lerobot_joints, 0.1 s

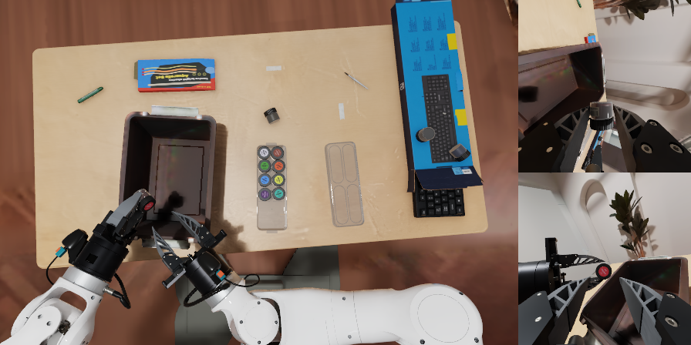R joints -24 -72 -22 -107 78 -35 -48, 398 195 214, 73 68 -7, 60 -69 -40, 49. L joints 74 3 -38 -122 -172 -8 -10, 444 247 211, 84 -39 -38, 38 -9 92, 32. Camera 444 18 875, 9 -1 -100, 0 -100 1
{"right_j1.pos": -24.1, "right_j2.pos": -71.8, "right_j3.pos": -21.6, "right_j4.pos": -107.3, "right_j5.pos": 77.5, "right_j6.pos": -35.1, "right_j7.pos": -48.2, "right_grip.pos": 59, "left_j1.pos": 73.6, "left_j2.pos": 3.2, "left_j3.pos": -37.8, "left_j4.pos": -121.9, "left_j5.pos": -172.0, "left_j6.pos": -7.8, "left_j7.pos": -10.3, "left_grip.pos": 39}

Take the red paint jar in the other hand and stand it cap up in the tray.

{"right_j1.pos": -24.4, "right_j2.pos": -72.1, "right_j3.pos": -21.6, "right_j4.pos": -107.1, "right_j5.pos": 77.5, "right_j6.pos": -35.3, "right_j7.pos": -48.3, "right_grip.pos": 60, "left_j1.pos": 73.6, "left_j2.pos": 3.1, "left_j3.pos": -37.7, "left_j4.pos": -122.7, "left_j5.pos": -172.2, "left_j6.pos": -8.6, "left_j7.pos": -10.4, "left_grip.pos": 0}
